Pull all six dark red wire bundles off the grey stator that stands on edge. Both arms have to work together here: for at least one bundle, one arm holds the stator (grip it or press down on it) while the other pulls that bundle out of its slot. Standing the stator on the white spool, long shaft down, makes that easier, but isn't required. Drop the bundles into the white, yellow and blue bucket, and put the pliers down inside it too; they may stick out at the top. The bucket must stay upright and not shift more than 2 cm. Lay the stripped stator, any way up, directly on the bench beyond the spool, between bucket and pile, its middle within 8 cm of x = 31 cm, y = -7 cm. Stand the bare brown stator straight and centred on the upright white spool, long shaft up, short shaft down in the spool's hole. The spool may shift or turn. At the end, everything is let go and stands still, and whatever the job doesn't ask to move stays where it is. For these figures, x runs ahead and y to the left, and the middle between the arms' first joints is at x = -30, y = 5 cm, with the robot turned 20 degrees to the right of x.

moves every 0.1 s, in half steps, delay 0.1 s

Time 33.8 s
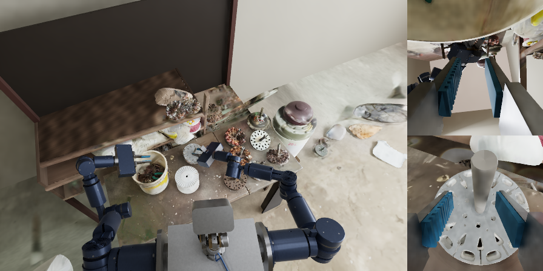C554 R484801434429553546556502583040e599755365 L424765403582547532472484595022e380776332

R602464450491518489500e584542477
R604468449492518488500e570546471
R603474447492520491500
R606474445492520491500
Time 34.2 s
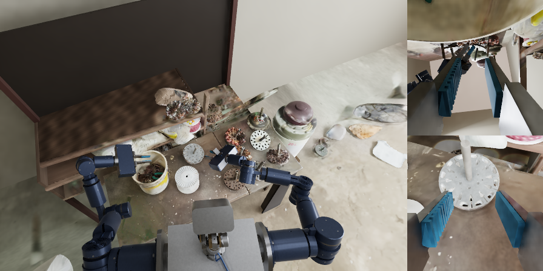C554 R506794423440561552567503574040e617761362 L424765403582547532472484595022e380776332

R604474446492518488500
R601476446491520487500e530522479
R602476440489522488500e517530477
R595482433491522489520
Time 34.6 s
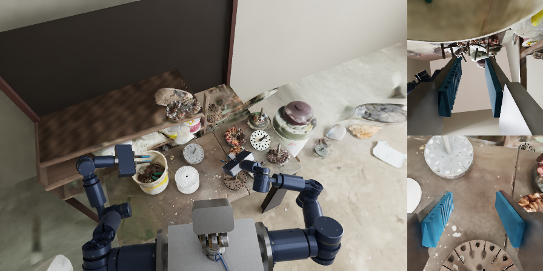C554 R528788410454569555578502563040e626763358 L424765403582547532472484595022e380776332

R587488424492518488520
R569504421492516491500
R549516417493514492500e480544477
R528518435496510493500e469546480
